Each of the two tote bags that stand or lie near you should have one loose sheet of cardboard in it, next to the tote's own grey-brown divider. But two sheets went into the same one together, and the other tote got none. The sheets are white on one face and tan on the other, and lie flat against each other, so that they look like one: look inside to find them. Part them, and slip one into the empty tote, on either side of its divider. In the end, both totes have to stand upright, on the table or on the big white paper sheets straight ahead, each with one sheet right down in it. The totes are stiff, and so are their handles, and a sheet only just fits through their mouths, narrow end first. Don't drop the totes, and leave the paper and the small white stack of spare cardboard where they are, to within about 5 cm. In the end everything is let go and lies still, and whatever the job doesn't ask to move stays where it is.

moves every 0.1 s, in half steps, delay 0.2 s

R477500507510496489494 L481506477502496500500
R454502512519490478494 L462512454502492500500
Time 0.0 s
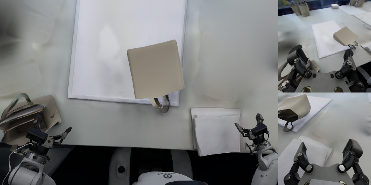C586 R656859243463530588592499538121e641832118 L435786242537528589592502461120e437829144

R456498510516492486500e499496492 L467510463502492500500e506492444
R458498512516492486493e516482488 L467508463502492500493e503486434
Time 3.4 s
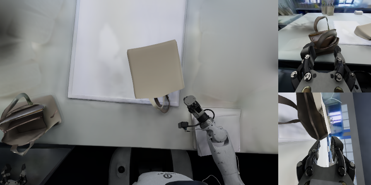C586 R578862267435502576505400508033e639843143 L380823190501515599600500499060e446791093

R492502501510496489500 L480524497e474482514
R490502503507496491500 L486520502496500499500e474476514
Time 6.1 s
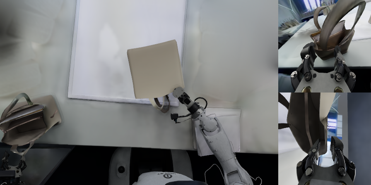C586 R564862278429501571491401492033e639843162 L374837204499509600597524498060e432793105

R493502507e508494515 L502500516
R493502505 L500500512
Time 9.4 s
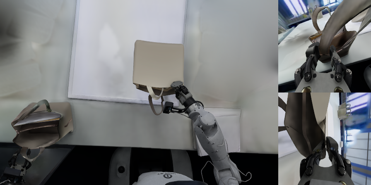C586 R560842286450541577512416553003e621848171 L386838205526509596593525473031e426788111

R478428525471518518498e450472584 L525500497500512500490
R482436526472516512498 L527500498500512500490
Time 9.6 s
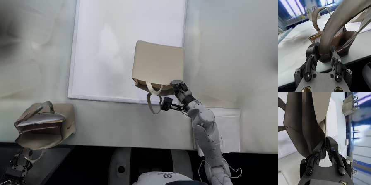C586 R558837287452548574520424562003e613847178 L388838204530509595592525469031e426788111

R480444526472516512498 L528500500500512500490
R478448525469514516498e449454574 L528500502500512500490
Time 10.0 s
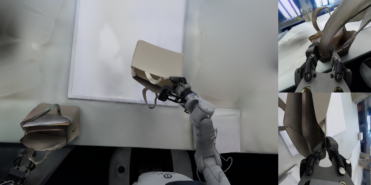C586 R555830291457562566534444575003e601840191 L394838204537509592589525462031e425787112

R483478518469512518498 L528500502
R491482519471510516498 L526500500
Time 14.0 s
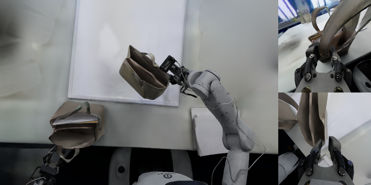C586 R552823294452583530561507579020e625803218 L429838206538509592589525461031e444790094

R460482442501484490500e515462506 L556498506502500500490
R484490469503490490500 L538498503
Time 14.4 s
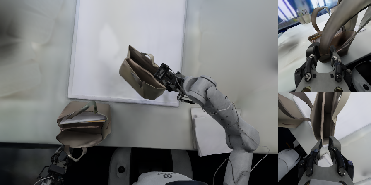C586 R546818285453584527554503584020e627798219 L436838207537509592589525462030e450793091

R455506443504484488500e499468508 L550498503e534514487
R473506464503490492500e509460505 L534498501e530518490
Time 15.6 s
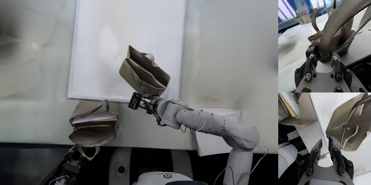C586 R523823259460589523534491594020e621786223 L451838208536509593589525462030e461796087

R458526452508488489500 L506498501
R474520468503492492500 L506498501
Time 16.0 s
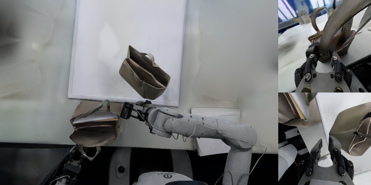C586 R516826252461589524527487595020e616781224 L451838208537509593589525462030e461797087

R450518451505486495500e459466502
R475512474505492495500
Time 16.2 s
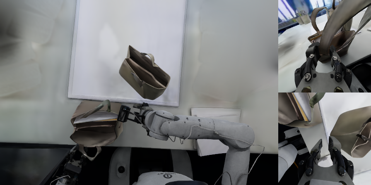C586 R511827248461589523524486596020e612779224 L452838208537509592589524462030e462797087

R470508472505492497500
R459508464505488497500
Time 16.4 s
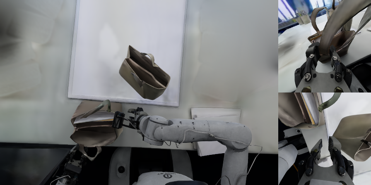C586 R507828244461589523520484597020e609777225 L452838208537509592589524462030e462797087

R452506457504486499500e456480498
R469506475502492498500e472476498
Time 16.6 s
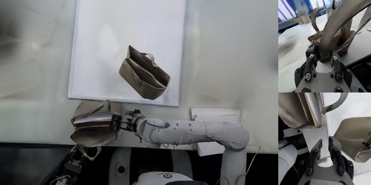C586 R503828240461589523516482597020e606776225 L452838208537509592589524462030e462797087

R476510486503494496500
R475512488502494498500
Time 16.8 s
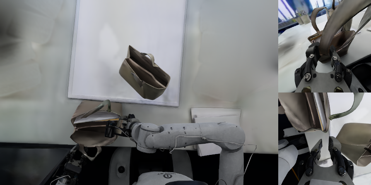C586 R499828237459589522513481597020e602774224 L452838208537509592589524462030e462798087

R476514486502494498500
R483512492502496498500
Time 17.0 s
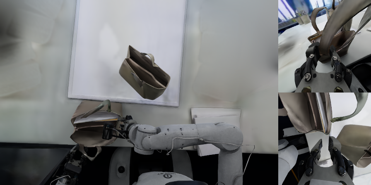C586 R496829235459588522511480597020e599773224 L452838208537509592589524462030e462798087

R487512492502496498500
R489512494
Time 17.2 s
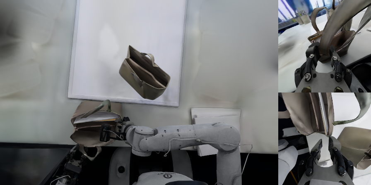C586 R493829234459588522509480597020e597773224 L452838208537509592589524462030e462798087

R493512495500496498500e490490499
R494510497e492488497
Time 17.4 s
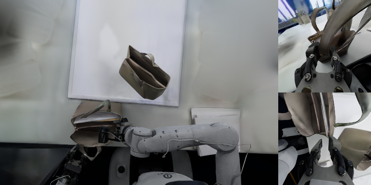C586 R492830233458588523508479597020e596773224 L452838208537509592589524462030e462798087

R496508501
R494508499
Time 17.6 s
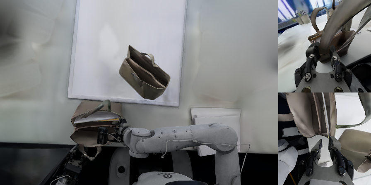C586 R491830233458588522507479598020e595772224 L452838208537509592589524462030e462798087

R496508497500498498500
R498506500
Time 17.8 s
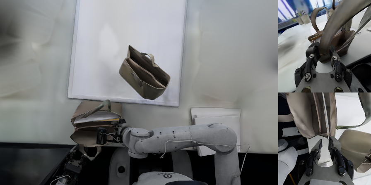C586 R490830232458588522506479598020e594772223 L452838208537509592589524462030e462798087

R502506502
R504506503
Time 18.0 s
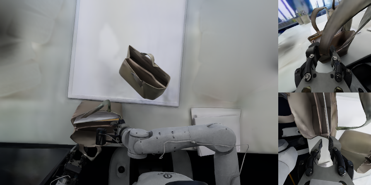C586 R489830232458588522506479598020e594772223 L452838208537509592589524462030e462798087

R504506503
R504506503
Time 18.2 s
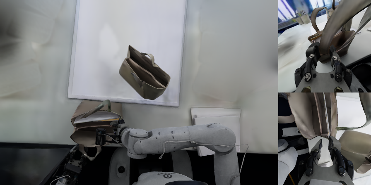C586 R489830232458588522506479598020e593772223 L452838208537509592589524462030e462798087

R504506503
R504506503
R502504502
hold
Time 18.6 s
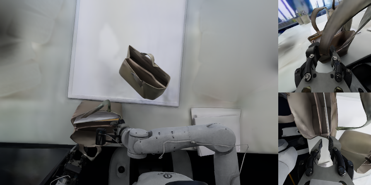C586 R489831232458588522505479598020e593772223 L452838208537509592589524462030e462798087

hold
hold
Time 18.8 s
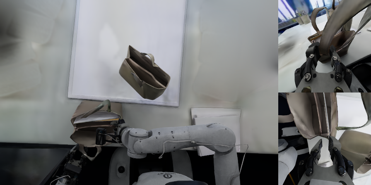C586 R489831232458588522506479598020e593772223 L452838208537509592589524462030e462798087

hold
R495514507502492498500
R488528514506486497500
R487532518507488495500
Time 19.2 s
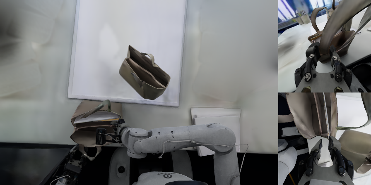C586 R489832233458588521503478597020e593773223 L452838208537509592589524462030e462798087

R488526514505490497500
R490518511502492498500
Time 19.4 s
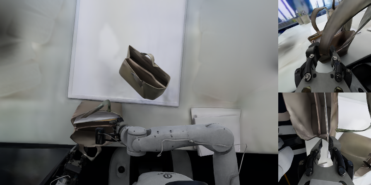C586 R488835234459589521498475597020e592773223 L452838208537509592589524462030e462798087

R493516507
R491514505
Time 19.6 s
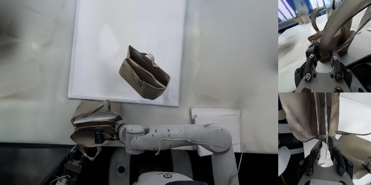C586 R487837236459589521494474597020e590774223 L452838208537509592589524462030e462798087

R494514503
R494514501
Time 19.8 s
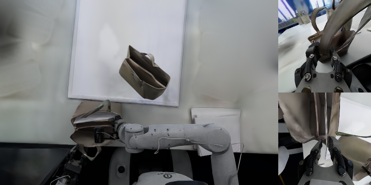C586 R486839236459589521494474596020e590775223 L452838208537509592589524462030e462798087

R494514501
R492512501
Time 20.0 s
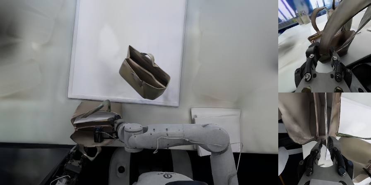C586 R486840237459589521494474596020e589775223 L452838208537509592589524462030e462798087

R496508501
Re498514500
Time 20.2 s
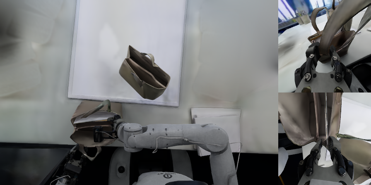C586 R485841237459589521494474596020e588776223 L452838208537509592589524462030e462798087

Re500512500
R498498500500500500480
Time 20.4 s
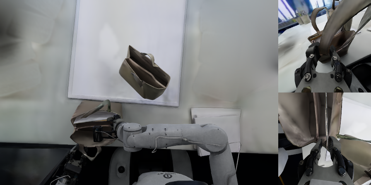C586 R485842237459589521494474596020e588777223 L452838208537509592589524462030e462798087

R498498502500500500480
R498498500500500500491
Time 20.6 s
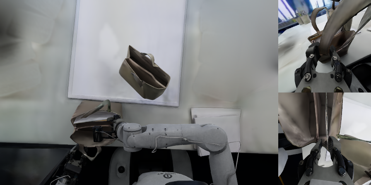C586 R485842237459589521494474596010e588778223 L452838208537509592589524462030e462798087

R499498496
hold
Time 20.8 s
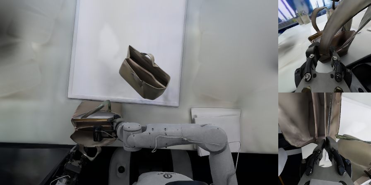C586 R485842237459589521494474596002e588778223 L452838208537509592589524462030e462798087

hold
hold
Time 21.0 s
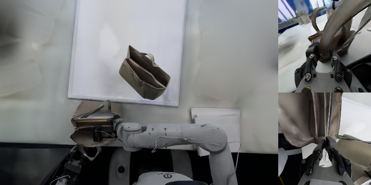C586 R485842237459589521494474596002e588778223 L452838208537509592589524462030e462798087

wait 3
R498494498
R499488496
R497482495
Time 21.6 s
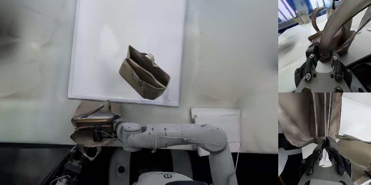C586 R485842237459589521494474596002e588777223 L452838208537509592589524462030e462798087

R496480497
R497474495
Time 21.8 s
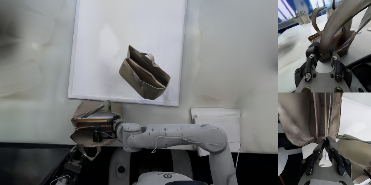C586 R485840236460589521494474596002e588777222 L452838208537509592589524462030e462798087

R497468495499500504499
R497464495
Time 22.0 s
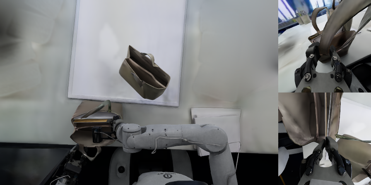C586 R485838236460589521493474596002e588776222 L452838208537509592589524462030e462798087

R499464496
R500478500
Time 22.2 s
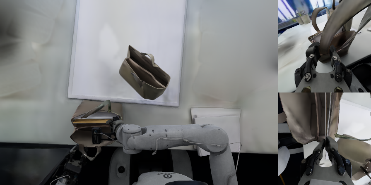C586 R484835235459589520493475597002e588774222 L452838208537509593589524462030e462798087

R499492504
R501498506
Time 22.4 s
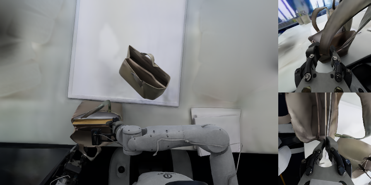C586 R484832234458589520493475597002e588774222 L452838208537509593589524462030e462798087

R501498506
R501498506
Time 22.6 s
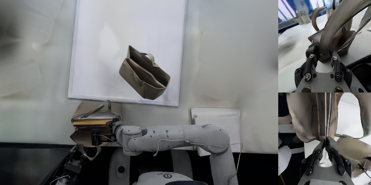C586 R484832234458588520494475597001e588773222 L452838208537509593589524462030e462798087

R501500506
R499500504
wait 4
R499470496
R499442490
R497448492
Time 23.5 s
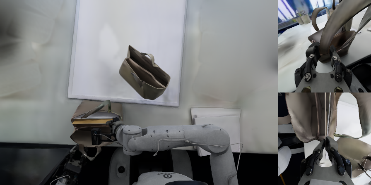C586 R484831234459589520494475597001e588772222 L452838208537509592589524462030e462798087

R496450487
R499440482
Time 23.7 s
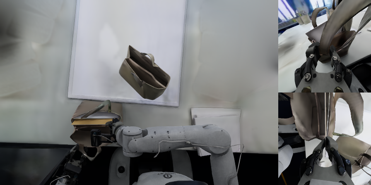C586 R484824234458588521494474597001e588770222 L452838208537509592589524462030e462798087

R495424479
R496452487e499458490
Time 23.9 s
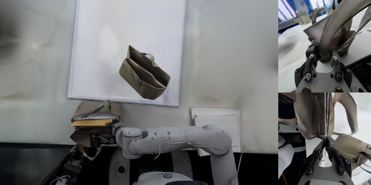C586 R484819232458589520494475597001e588767221 L452838208537509592589524462030e462798087

R496452487e500454488
R502442488
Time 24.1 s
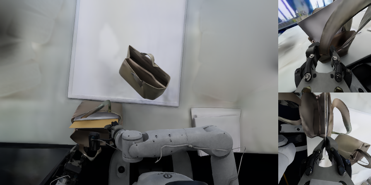C586 R483813230457588520494475597001e588763220 L452838208537509592589524462030e462798087

R498426484
R496448487
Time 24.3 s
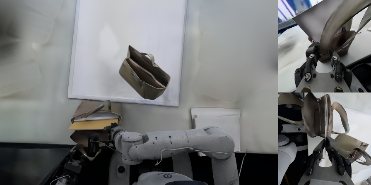C586 R484808229458589521494475597001e587759219 L452838208537509592589524462030e462798087

R496446485e501452480
R499438482e500440474
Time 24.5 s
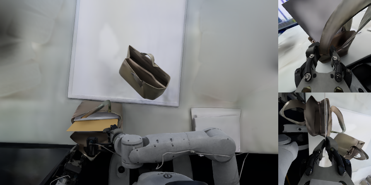C586 R483802228458588521494475597001e587756218 L452838208537509592589524462030e462798087

R498424486
R497448490
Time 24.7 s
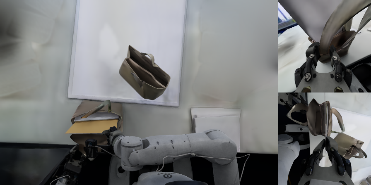C586 R483796226458589520494475597001e586751216 L452838208537509592589524462030e462798087

R496448487
R498438484e498448467
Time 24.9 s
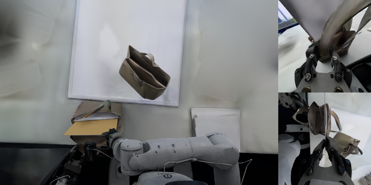C586 R483790225458588521494475597001e586747214 L452838208537509592589524462030e462798087

R497424479e500440460
R499446492
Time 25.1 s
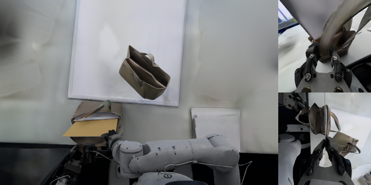C586 R483785222458589519494476597001e585743211 L452838208537509592589524462030e462798087

R496448499500500502500
R494438503495500503500e488470472
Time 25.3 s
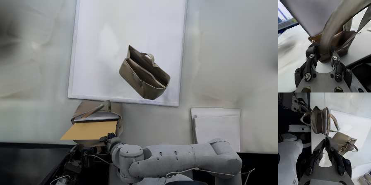C586 R483778222458588521494475597001e585739208 L452838208537509592589524462030e462798087

R489424507493500505500e482472469
R493454507e484492486 Le502500500
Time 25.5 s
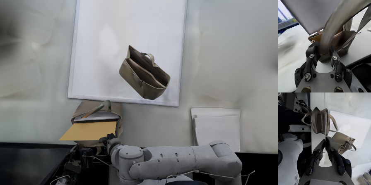C586 R482772221457588518494477597001e584737206 L452838208537509592589524462030e462798087

R496480501
R501478520494500503500 L500500500500500500523
